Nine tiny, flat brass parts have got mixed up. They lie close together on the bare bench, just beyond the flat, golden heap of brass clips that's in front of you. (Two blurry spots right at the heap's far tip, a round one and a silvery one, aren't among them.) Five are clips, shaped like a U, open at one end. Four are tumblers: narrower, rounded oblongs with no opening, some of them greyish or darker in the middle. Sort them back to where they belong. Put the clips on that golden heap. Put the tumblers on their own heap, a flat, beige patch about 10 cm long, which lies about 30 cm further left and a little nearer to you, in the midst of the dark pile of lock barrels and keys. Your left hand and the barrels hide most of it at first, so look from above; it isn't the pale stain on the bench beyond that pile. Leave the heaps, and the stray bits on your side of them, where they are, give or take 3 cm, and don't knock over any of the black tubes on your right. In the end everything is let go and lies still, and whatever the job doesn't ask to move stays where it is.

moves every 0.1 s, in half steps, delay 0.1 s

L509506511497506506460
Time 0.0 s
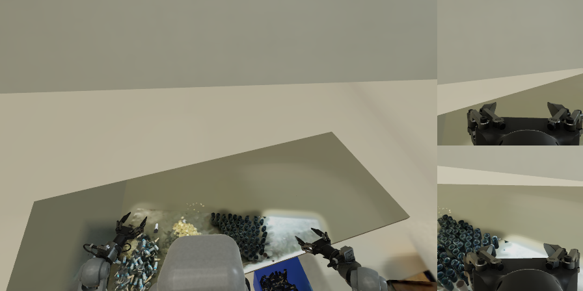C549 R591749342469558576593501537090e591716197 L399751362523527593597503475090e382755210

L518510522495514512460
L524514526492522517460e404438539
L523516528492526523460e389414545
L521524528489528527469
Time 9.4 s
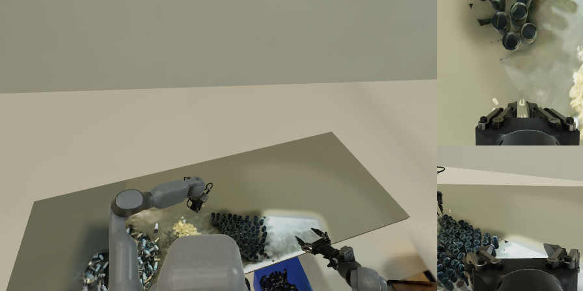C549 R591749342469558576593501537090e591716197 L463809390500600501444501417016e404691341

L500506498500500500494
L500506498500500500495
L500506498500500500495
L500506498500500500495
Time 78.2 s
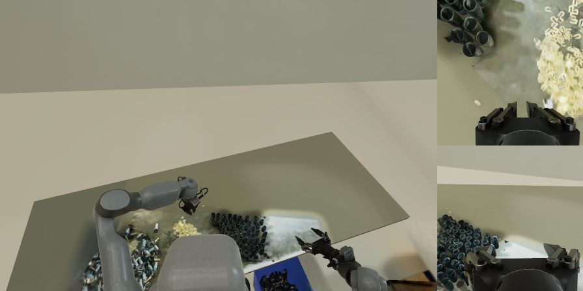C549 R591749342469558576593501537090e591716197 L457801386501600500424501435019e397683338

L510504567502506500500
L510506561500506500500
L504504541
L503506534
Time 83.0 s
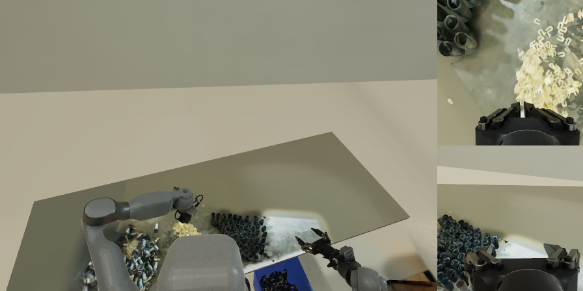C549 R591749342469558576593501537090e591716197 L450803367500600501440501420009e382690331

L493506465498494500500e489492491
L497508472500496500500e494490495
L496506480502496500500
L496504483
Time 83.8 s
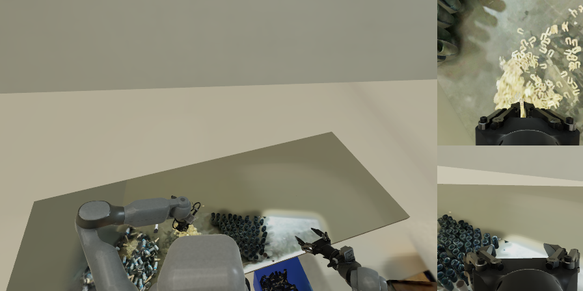C549 R591749342469558576593501537090e591716197 L449805359500600501444501417009e379689329

L497510488e504488500
L499506494e506488503
hold
hold
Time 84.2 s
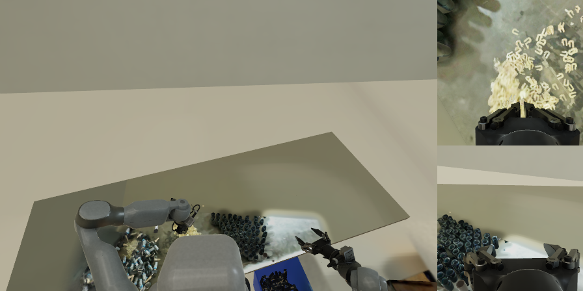C549 R591749342469558576593501537090e591716197 L448807357500600501444501417009e379689328

hold
hold
L502492504500500500514
L503486506500500500509
L512480521500496500506
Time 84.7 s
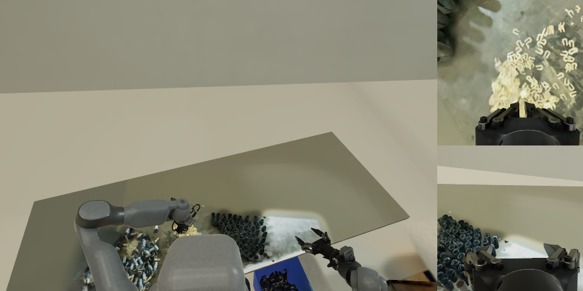C549 R591749342469558576593501537090e591716197 L448806358500600501444501417018e380688329

L519476536500492500500
L527478553500488500500
L530484561500486500500e544486524
L532490565502484500500e550488527
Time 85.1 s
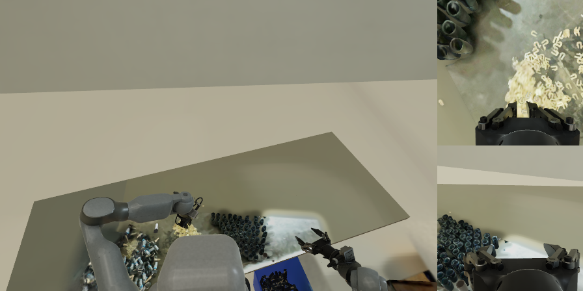C549 R591749342469558576593501537090e591716197 L453802365500600500449500414018e384687331

L527494569502484500500
L529496569502484500500
L530500563500484500500
L532504561498484500500
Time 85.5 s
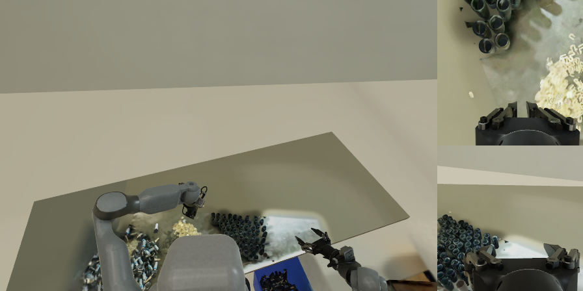C549 R591749342469558576593501537090e591716197 L459801378500600502458501409018e394686337

L530506563500482500500e558506524
L530508563500484500500e560508522
L524508561502486500500
L514508540500488500500
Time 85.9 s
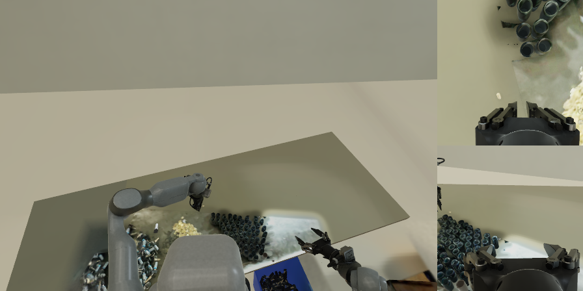C549 R591749342469558576593501537090e591716197 L466801390500600502467501405018e405689341

L511512527498492500500
L514514525498494500500
L514514523500494500500
L509510513
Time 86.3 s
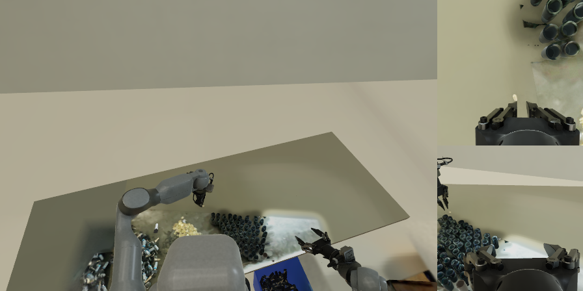C549 R591749342469558576593501537090e591716197 L470804397499600502473502404018e411692343

L504512504
L504516502
L504520502
L502518502
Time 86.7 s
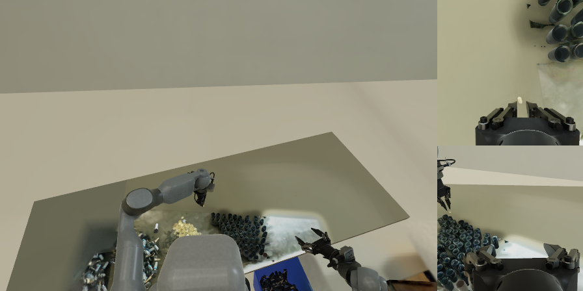C549 R591749342469558576593501537090e591716197 L470806398499600502473501404018e414694344

L500516502
L500518500
L500514500
L500510498
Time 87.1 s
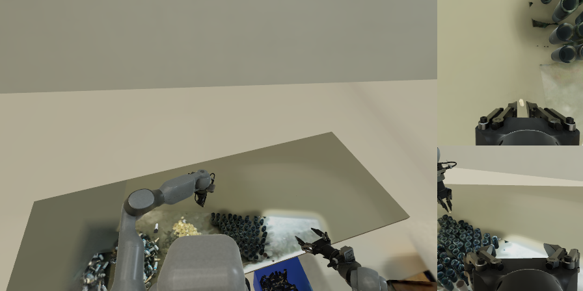C549 R591749342469558576593501537090e591716197 L470808399500600502474501404018e414696344

hold
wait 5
L500504500498500500495
L500504500498500500495
L498504498500500500494
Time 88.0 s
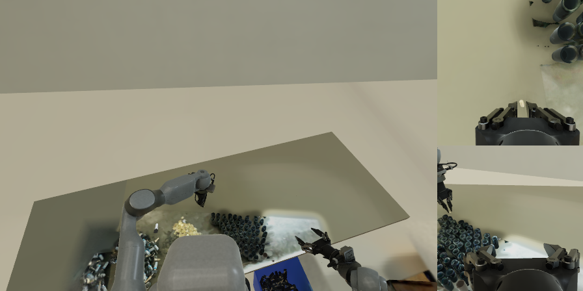C549 R591749342469558576593501537090e591716197 L471809399500600501474501404015e415696344

L498504498500500500495
L500504498500500500495
L500502500500500500495
L498502500500500500495
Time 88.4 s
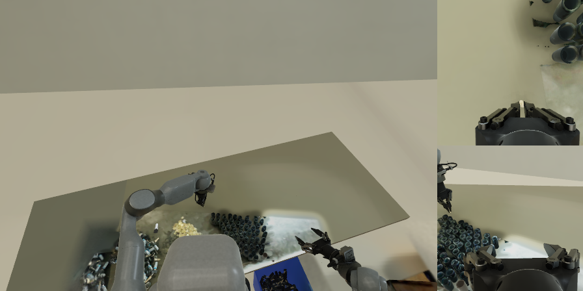C549 R591749342469558576593501537090e591716197 L471809399500600501474501404007e415697344

L498502500500500500495
L498482500500500500495
L498464500500500500495
L500466502500500500507
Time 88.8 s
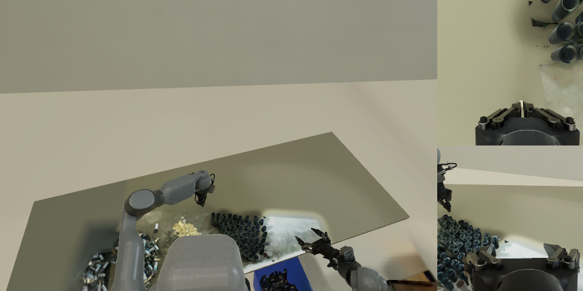C549 R591749342469558576593501537090e591716197 L470807398499600501473501404007e414696344

L502480504
L502492500
L502494500
L502494500
L500494500
L500494500
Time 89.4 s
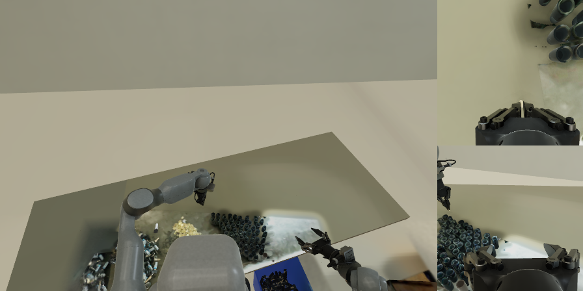C549 R591749342469558576593501537090e591716197 L470806399499600501473501404007e414694344

L500494502
L500496500
L500500500
hold
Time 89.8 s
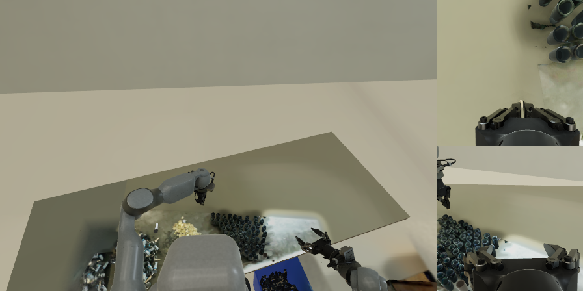C549 R591749342469558576593501537090e591716197 L470805399500600501473501404007e413693343

L482496494
L463492486
L445488483
L440488478
L438488476
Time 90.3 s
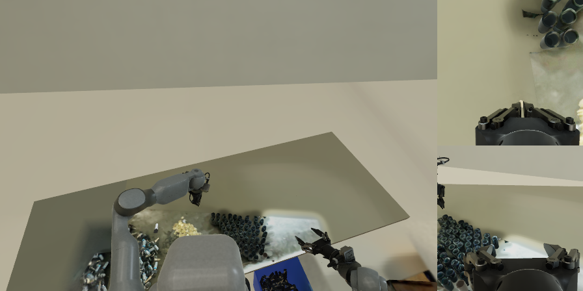C549 R591749342469558576593501537090e591716197 L461803395500600501474501403007e404690341

L438488474
L438488474
L438488474
L438490474
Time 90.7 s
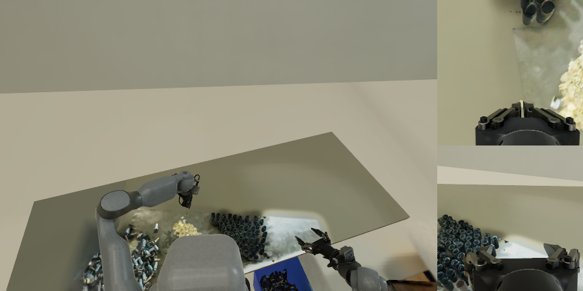C549 R591749342469558576593501537090e591716197 L448800390500600501474501403007e392686336

L438490474e457466472
L438490474e461464470
L436490474
L437492470
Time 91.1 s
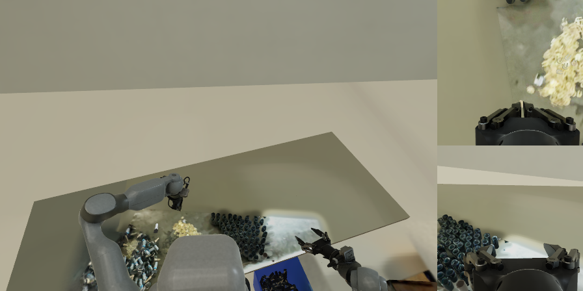C549 R591749342469558576593501537090e591716197 L435798385500600501474501403007e383681329

L439492470
L441492470
L439492470
L441494468
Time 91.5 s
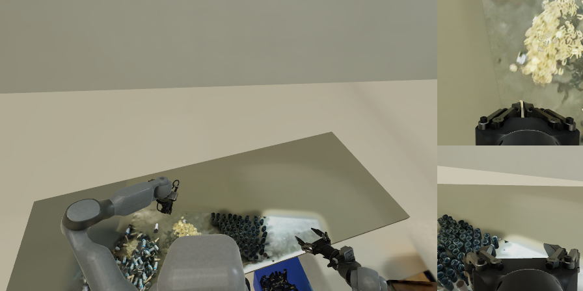C549 R591749342469558576593501537090e591716197 L422796379500600501474501403007e373678321

L441494468e464480458
L441494466e466482456
L439494466
L441496464
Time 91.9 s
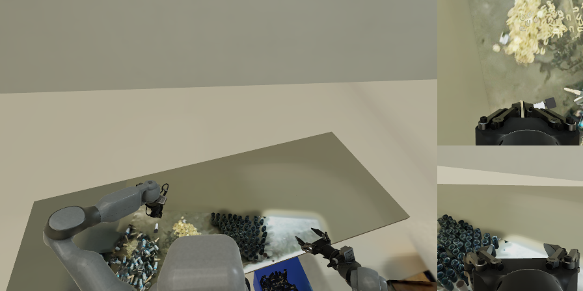C549 R591749342469558576593501537090e591716197 L409795372500600502474501403007e365676312

L444496460
L444496460
L444498458
L446498457
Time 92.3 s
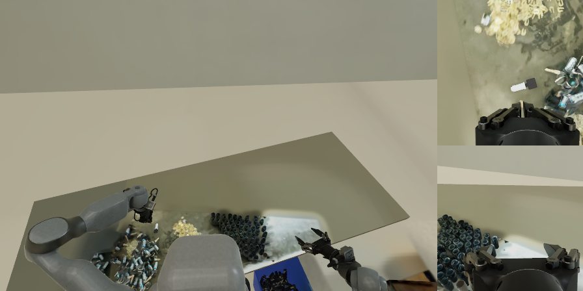C549 R591749342469558576593501537090e591716197 L397794365500600501474501404007e357676300

L448498455
L450500453
L453504449
L457508448
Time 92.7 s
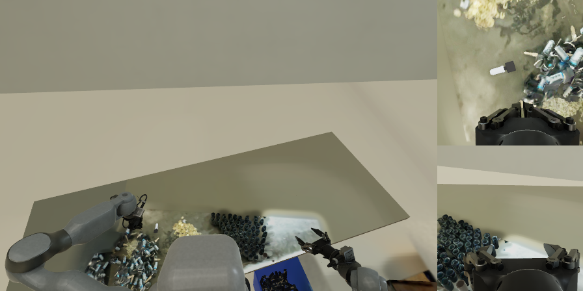C549 R591749342469558576593501537090e591716197 L386794355499600501474501403007e350678288

L459510446
L466522453
L475528463
L483526472
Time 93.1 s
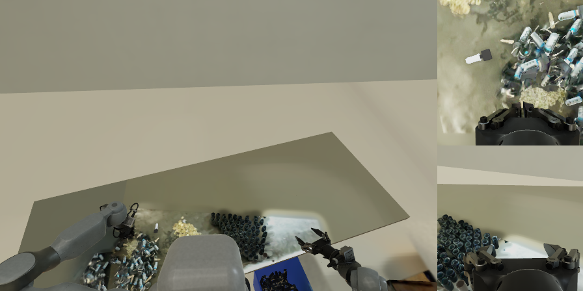C549 R591749342469558576593501537090e591716197 L379798346499600501474501403007e345683277

L491524485
L497526494
L498526496
L496522496
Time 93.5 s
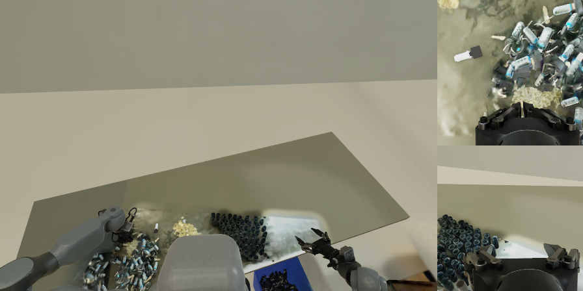C549 R591749342469558576593501537090e591716197 L378802344500600501474501403007e344685275

L496514498
L498514498
L498516498
L498518498
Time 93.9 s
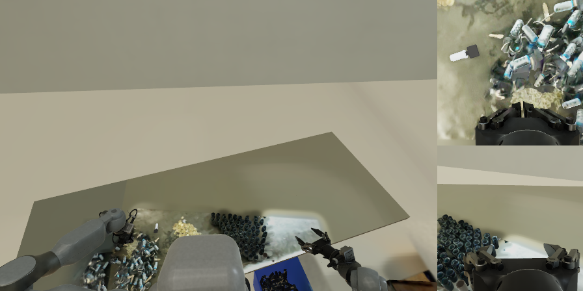C549 R591749342469558576593501537090e591716197 L378804344500600501474501404007e345685276

L498516500
L498510500
L498504498
L500502500
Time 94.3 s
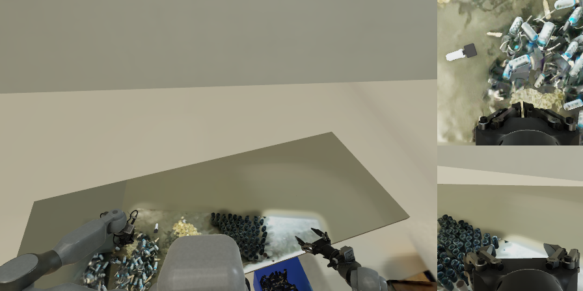C549 R591749342469558576593501537090e591716197 L377807344500600501474501404007e345685277

hold
L500496500500500500521
L500488500500500500521
L500464500500500500515
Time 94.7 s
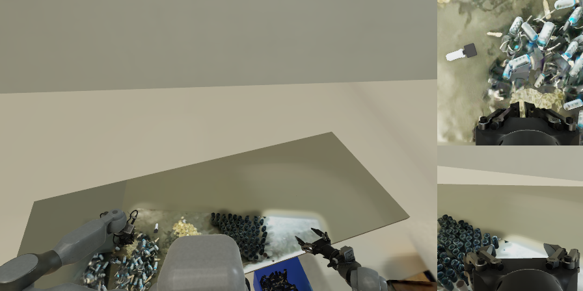C549 R591749342469558576593501537090e591716197 L377806344500600501474501403023e345685275

L500444500
L502414504
L502394504
L503432508
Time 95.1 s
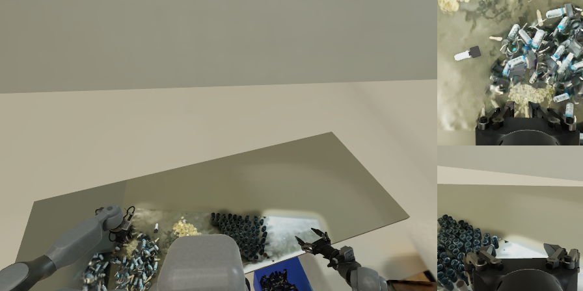C549 R591749342469558576593501537090e591716197 L377790343500600500474500403026e344685270

L501478508
hold
hold
hold
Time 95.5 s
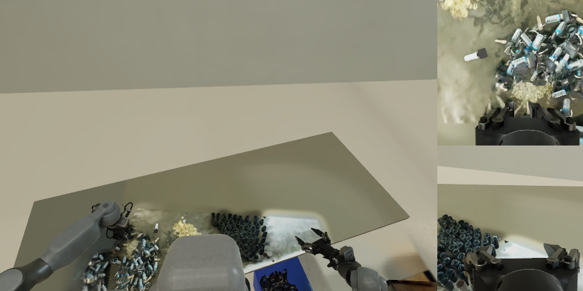C549 R591749342469558576593501537090e591716197 L378787344500600501474501403026e343686268

hold
hold
hold
hold
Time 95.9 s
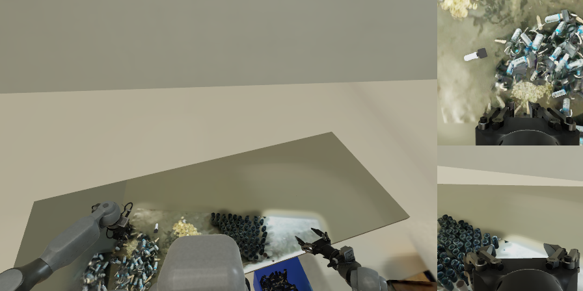C549 R591749342469558576593501537090e591716197 L377787344500600501474501404026e343686268

hold
hold
hold
hold
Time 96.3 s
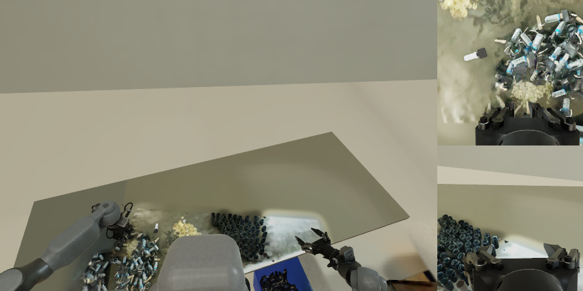C549 R591749342469558576593501537090e591716197 L377787344500600501474501404026e343686268

hold
hold
hold
hold
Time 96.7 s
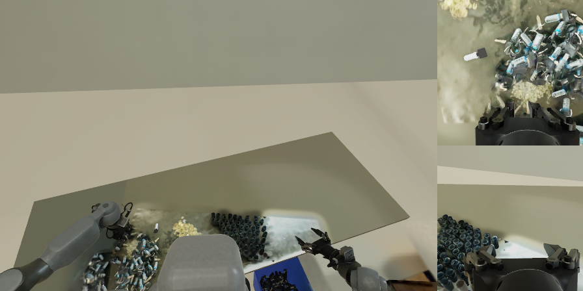C549 R591749342469558576593501537090e591716197 L377787344500600501474501404026e343686268

done
